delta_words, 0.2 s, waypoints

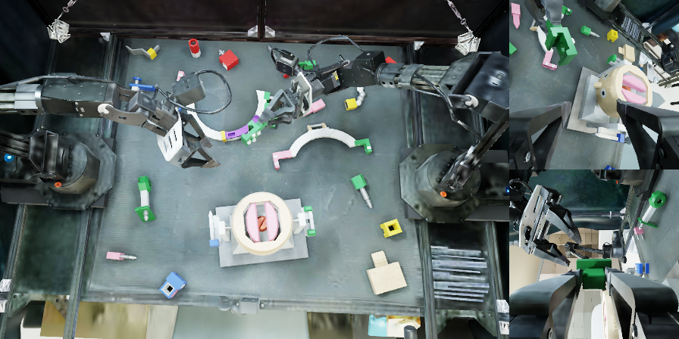R 13 783 327, -87 3 -49, 3 100 0, 22. L -89 741 241, 72 67 -18, 27 -51 -82, 50. Camera 1008, 0 96 27, 100 0 0

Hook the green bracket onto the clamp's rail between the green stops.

R right 17 up 33 near 64 tipaway 7 ccw 17 tipright 3 close 22 L left 60 up 15 away 42 tipaway 12 cw 5 tipleft 10 open 1
